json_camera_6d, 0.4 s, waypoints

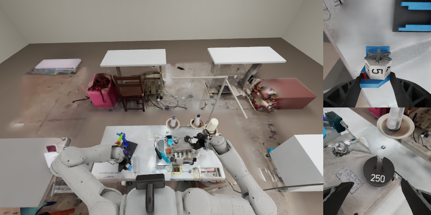R 236 255 1044, -49 10 87, 71 -54 46, 69. L -266 485 1096, 27 70 66, 29 -71 64, 40. Camera 1216, -2 -66 -75
{"right": {"position": [0.236, 0.255, 1.044], "rotation": [-0.514, -0.836, -0.194, 0.707, -0.541, 0.456], "gripper": 0.069}, "left": {"position": [-0.266, 0.485, 1.096], "rotation": [-0.920, -0.024, 0.392, 0.290, -0.715, 0.637], "gripper": 0.040}}

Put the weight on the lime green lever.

{"right": {"position": [0.236, 0.255, 1.044], "rotation": [-0.514, -0.836, -0.194, 0.707, -0.540, 0.456], "gripper": 0.070}, "left": {"position": [-0.276, 0.506, 1.103], "rotation": [-0.912, -0.036, 0.408, 0.310, -0.711, 0.631], "gripper": 0.027}}
